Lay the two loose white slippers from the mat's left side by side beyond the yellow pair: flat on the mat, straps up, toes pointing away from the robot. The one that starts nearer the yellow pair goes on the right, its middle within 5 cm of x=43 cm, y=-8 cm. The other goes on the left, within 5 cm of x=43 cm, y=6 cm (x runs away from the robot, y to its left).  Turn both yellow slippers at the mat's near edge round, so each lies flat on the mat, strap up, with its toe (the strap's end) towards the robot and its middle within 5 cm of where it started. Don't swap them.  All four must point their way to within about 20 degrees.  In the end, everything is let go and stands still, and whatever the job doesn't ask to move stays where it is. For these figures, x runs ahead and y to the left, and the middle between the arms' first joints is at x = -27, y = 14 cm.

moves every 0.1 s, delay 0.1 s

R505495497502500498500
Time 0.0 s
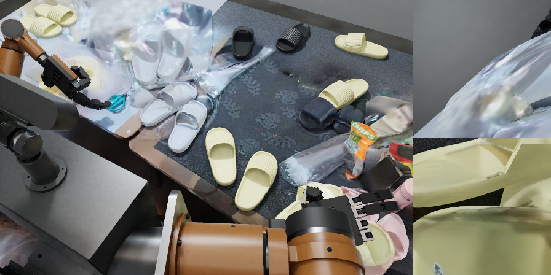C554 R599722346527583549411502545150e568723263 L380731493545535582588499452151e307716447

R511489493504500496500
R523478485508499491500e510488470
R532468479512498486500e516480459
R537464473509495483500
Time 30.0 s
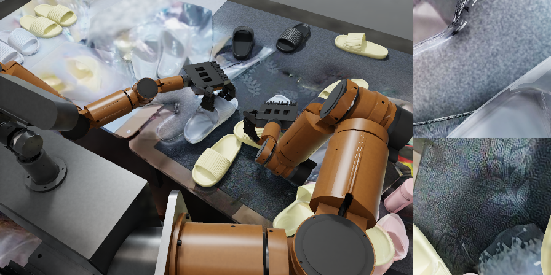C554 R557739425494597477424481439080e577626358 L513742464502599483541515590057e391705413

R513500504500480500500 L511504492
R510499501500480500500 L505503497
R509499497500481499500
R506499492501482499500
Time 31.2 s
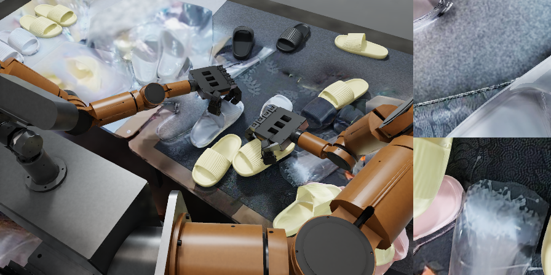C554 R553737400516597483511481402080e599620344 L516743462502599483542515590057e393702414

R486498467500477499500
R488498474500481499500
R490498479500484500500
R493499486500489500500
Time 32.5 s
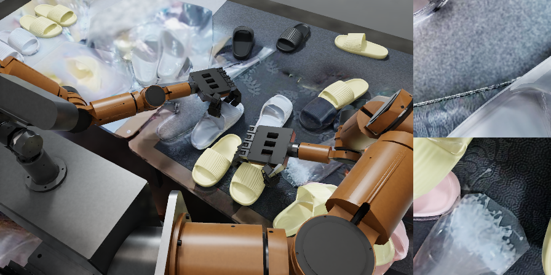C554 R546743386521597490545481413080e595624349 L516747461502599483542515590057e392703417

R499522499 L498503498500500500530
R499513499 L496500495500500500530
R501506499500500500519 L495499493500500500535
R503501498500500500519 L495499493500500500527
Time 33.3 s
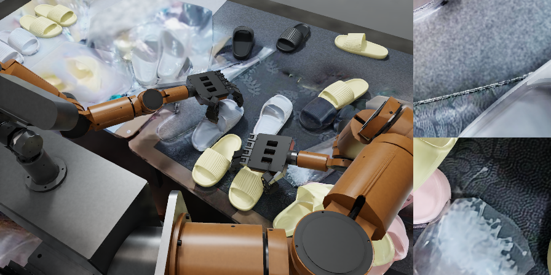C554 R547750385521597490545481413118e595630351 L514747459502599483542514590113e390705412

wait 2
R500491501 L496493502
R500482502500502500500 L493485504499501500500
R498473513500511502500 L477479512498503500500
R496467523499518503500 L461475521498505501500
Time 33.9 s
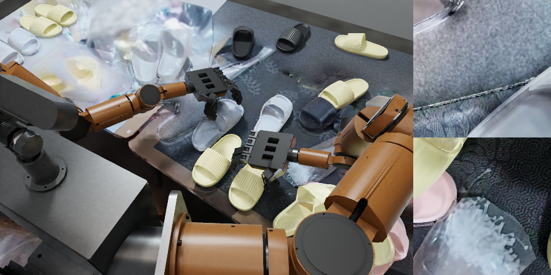C554 R547743387519597488538481410118e596626348 L509741461501598482545515588113e388708412

R494474534499522504500 L450479526498506501500
R491483542499525505500 L445481529499507501500e468523536
R489489546499524505500 L442484530499507502500e462521548
R486492549500523505500 L440485531501508503500
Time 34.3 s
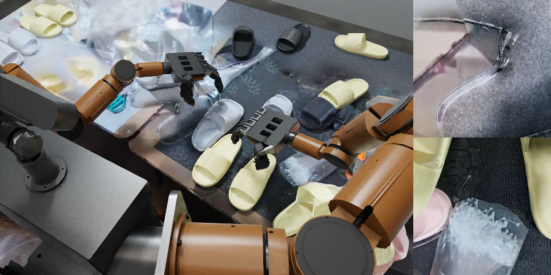C554 R544734406507598481504481402118e597621346 L485732473497598479554520582113e378715420

R484495546500522505500 L442485528500507502500
R482496543500521505500 L444485526500506502500
R481498538501520504495 L454488522501504502500
R481499534501519504495 L463490519501502502500
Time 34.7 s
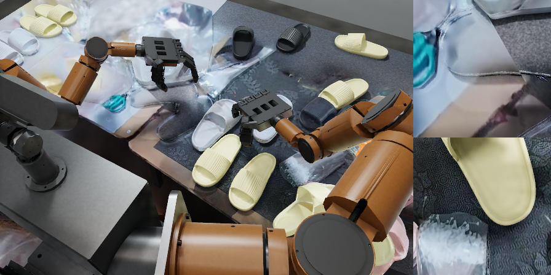C554 R537732426495598483472482406114e591625352 L462725483492598479561521576113e366718436

R480500530501519505500 L475493513
R479500527501518504500 L486496508500501500500
R478501526501519504500 L494498503
R476500527502520504500
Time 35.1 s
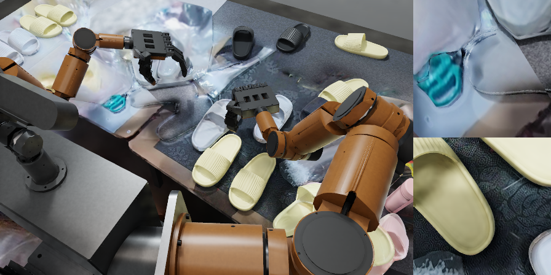C554 R530731440484598489446482418114e578632360 L455723487490597480562522575113e361718441

R474501527502521504500
R472501529503522504500
R474502527503518503500
R477502524502515502500
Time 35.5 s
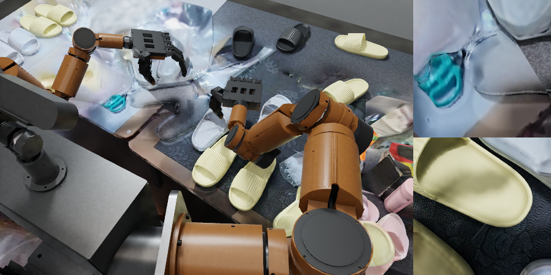C554 R520732453478597500423482439114e559641366 L455723487490597480562522575113e361718441

R484501517501510501500
R488500510501505501500
R495500505
R498500501
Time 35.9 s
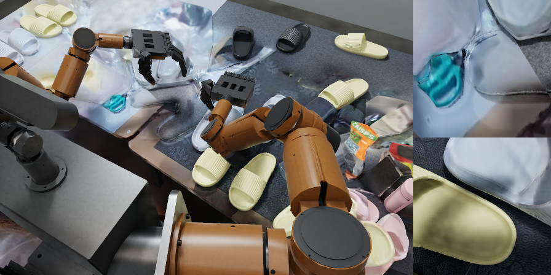C554 R515732458477597503417482447114e549648367 L455723487490597480562522575113e361718441

hold
hold
R500510500
R500520500
R500528500500499501500
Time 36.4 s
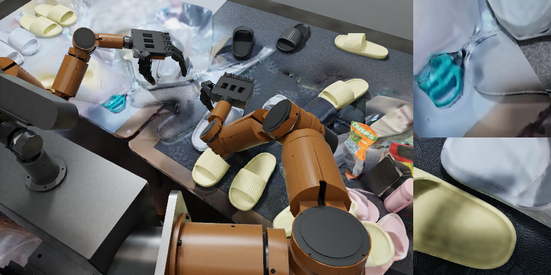C554 R515736458477597504417482447114e548651367 L455723487490597480562522575113e361718441

R500532500
R501526499
R500518499
R500509499
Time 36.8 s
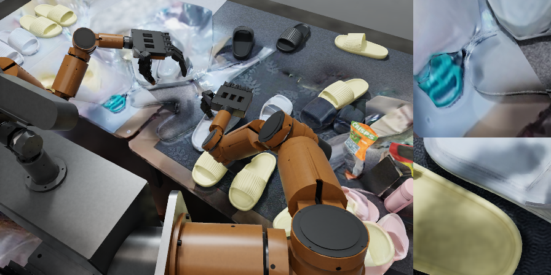C554 R516747458476597504418481446114e547659366 L455723487490597480562522575113e361718441

R499502499
R499500500
hold
hold
R502502503500500500471
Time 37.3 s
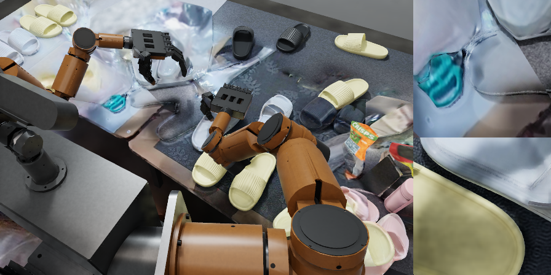C554 R515747458476597503418481446114e546661366 L455723487490597480562522575113e361718441

R504503505500500500471
R505503506500500500472
R505503506500501500473
R503501503500501500493
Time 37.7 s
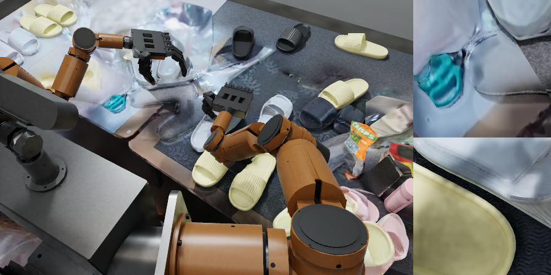C554 R517749461476597504417482447055e546662366 L455723487490597480562522575113e361718441

R500500501
R503492508
R505485514500499500500
R518479526500497500500
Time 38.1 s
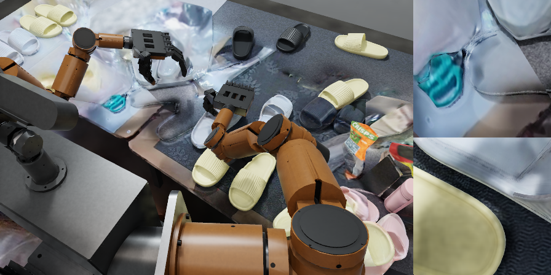C554 R518746464476597503418481446057e548660366 L455723487490597480562522575113e361718441

R530475536500496500500
R541483536501496500500
R548493533501495500500
R542505524500496499500
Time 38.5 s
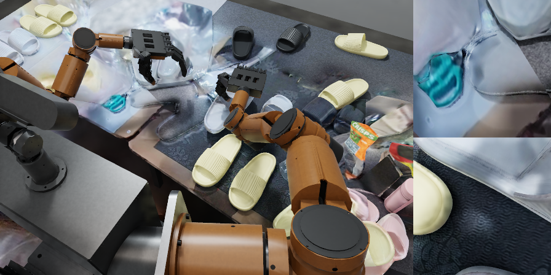C554 R534739479475597501423481440057e555658366 L455723487490597480562522575113e361718441

R533515517500497499500
R521514506
R513509498
R506504498
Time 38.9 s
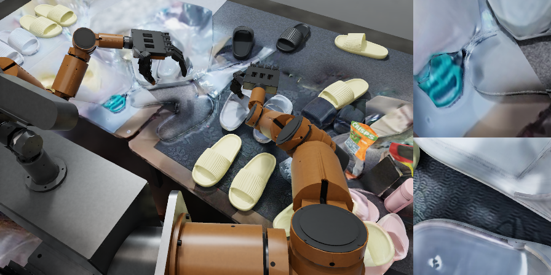C554 R544744483476597501424481438057e559663366 L455723487490597480562522575113e361718441

R502501499
hold
hold
R500506501
R500513501500499500500
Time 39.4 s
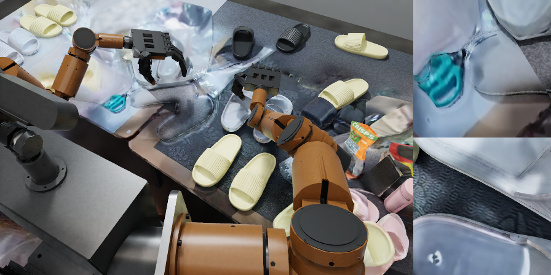C554 R545745483476597501424481438057e559664365 L455723487490597480562522575113e361718441

R500512500
R500509500
R497504496500500500530
R496499493500500500529
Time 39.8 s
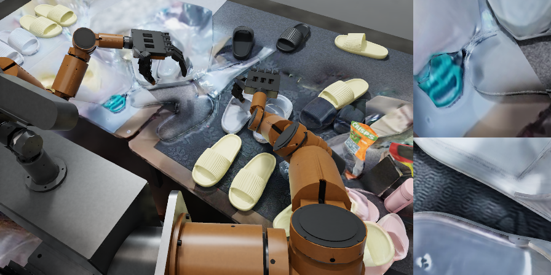C554 R544749482476597500425481437077e558667365 L455723487490597480562522575113e361718441

R496496494500500500535
R496497493500500500527
R498499496500500500508
hold
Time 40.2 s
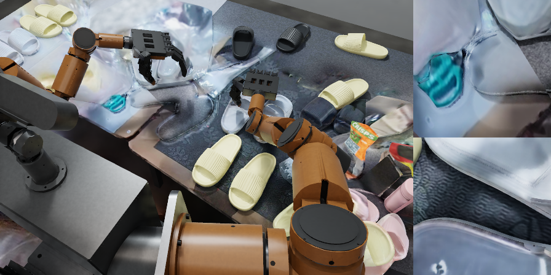C554 R543748479476597500424481437113e560664365 L455723487490597480562522575113e361718441

hold
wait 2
R502492495
R504484491
R509470483
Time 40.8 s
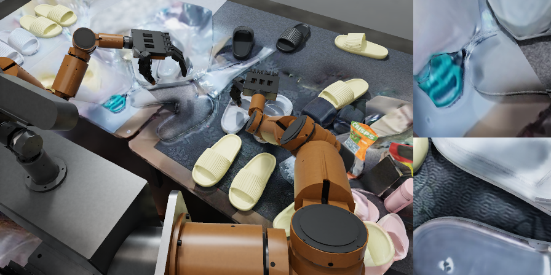C554 R543745477476597500425481437113e564657365 L455723487490597480562522575113e361718441

R513459475
R513459476
R510463479
R506474486
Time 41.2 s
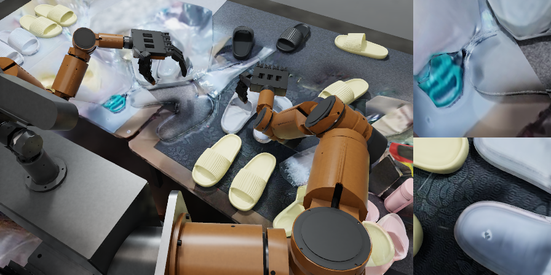C554 R548728467476597500425481437113e573641364 L455723487490597480562522575113e361718441

R504484492
R502493497
hold
hold
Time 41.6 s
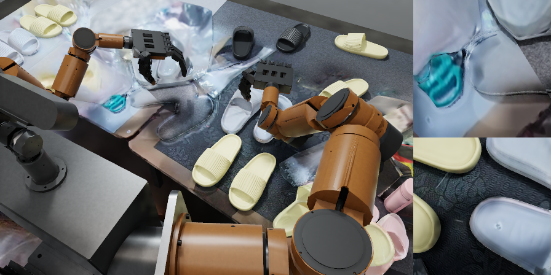C554 R549724465476597500424481437113e576635362 L455723487490597480562522575113e361718441

hold
hold
hold
hold
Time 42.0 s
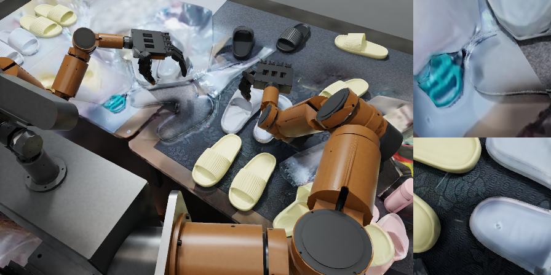C554 R549724465476597500424481437113e576635362 L455723487490597480562522575113e361718441

hold
hold
hold
hold
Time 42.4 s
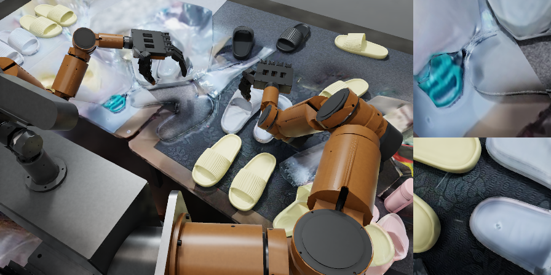C554 R549724465476597500424481437113e576635362 L455723487490597480562522575113e361718441

hold
hold
hold
hold
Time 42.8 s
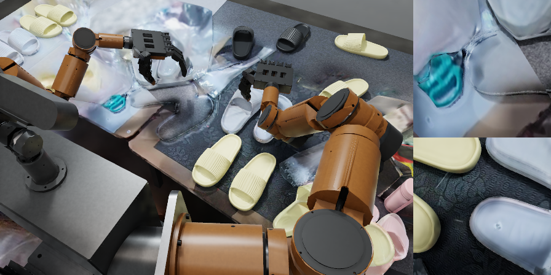C554 R549724465476597500424481437113e576635362 L455723487490597480562522575113e361718441

done
